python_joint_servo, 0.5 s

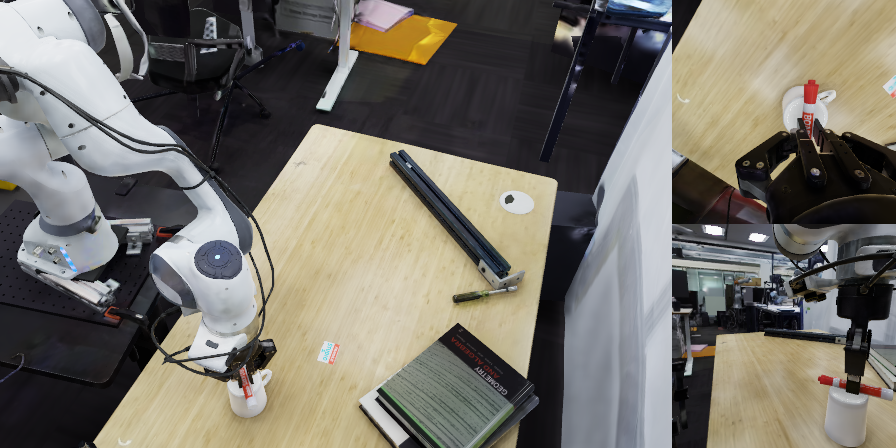R joints -38 21 9 -130 -6 152 31, 470 -254 99, 0 0 -100, 83 56 0, 16. Camera 756 -743 1061, -15 69 -71, 98 21 0
arm.servo_j([-0.664, 0.366, 0.164, -2.269, -0.099, 2.649, 0.538])
arm.gripper.move(0.016)

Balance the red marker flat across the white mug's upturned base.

arm.servo_j([-0.663, 0.357, 0.166, -2.278, -0.098, 2.647, 0.541])
arm.gripper.move(0.000)
